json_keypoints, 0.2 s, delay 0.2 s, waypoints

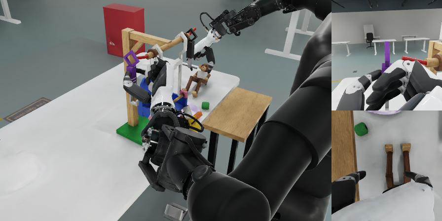R 519 -342 116, -12 14 -98, 99 3 -12, 71, tips -2 84 204, -5 177 213, -16 119 142, -33 121 143, -50 129 144. L 442 194 344, 100 -3 5, -2 -100 -5, 17, tips 40 113 198, 44 154 201, 41 120 137, 59 124 134, 77 131 132. Camera -9 727 686, 46 -70 -55, -83 -55 1
{"right": {"points": [534.4, -358.8, 234.1, 474.5, -342.7, 121.9, 564.3, -340.4, 110.8], "thumb": [-2.4, 83.8, 203.8], "index": [-4.6, 176.6, 213.2], "middle": [-15.6, 118.9, 142.4], "ring": [-32.6, 121.5, 142.7], "little": [-50.4, 129.2, 144.1]}, "left": {"points": [322.5, 196.9, 337.4, 441.9, 175.3, 342.8, 442.7, 212.3, 344.5], "thumb": [40.5, 112.6, 197.6], "index": [43.8, 153.9, 200.6], "middle": [41.4, 120.1, 136.5], "ring": [58.5, 123.5, 134.1], "little": [76.6, 131.0, 132.0]}}

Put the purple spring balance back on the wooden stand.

{"right": {"points": [541.9, -361.8, 218.0, 491.8, -366.7, 98.3, 590.4, -359.4, 97.6], "thumb": [-2.4, 84.7, 203.9], "index": [-4.7, 175.7, 213.1], "ring": [-32.6, 121.5, 142.6]}, "left": {"points": [325.4, 191.6, 340.2, 445.0, 177.6, 339.4, 445.7, 197.5, 339.5], "thumb": [40.5, 112.3, 197.7]}}
